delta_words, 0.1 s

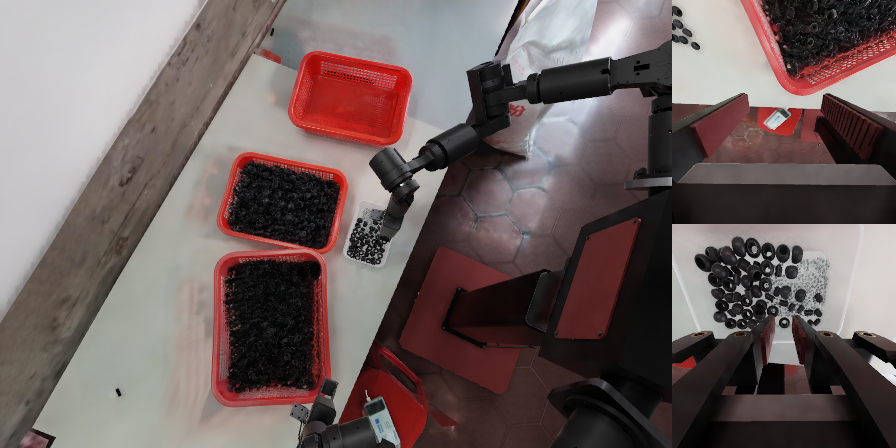R 144 1195 280, 0 100 0, 31 0 95, 22. L -40 1061 -171, -3 100 3, 39 -2 92, 86. Camera 1245, 0 97 24, 100 0 0

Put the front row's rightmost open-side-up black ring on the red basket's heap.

R right 1 down 2 tipaway 0 open 1 L right 1 down 1 near 2
